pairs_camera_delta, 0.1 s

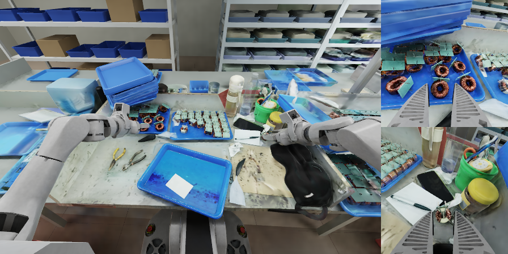R 395 37 767, -8 6 99, 92 -37 10, 47. L -258 -5 810, 14 -1 99, 99 -2 -14, 59. Base. Camera 580, 0 -75 -66

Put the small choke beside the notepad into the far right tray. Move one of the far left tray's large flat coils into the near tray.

R: position x=+1 y=+0 z=+4 rotation rx=+0.2 ry=+0.1 rz=+0.1 grip=+1 | L: position x=+0 y=+1 z=+6 rotation rx=+0.0 ry=+0.0 rz=-0.1 grip=+1 | base forward=+0 left=+0 turn_left=+0.0
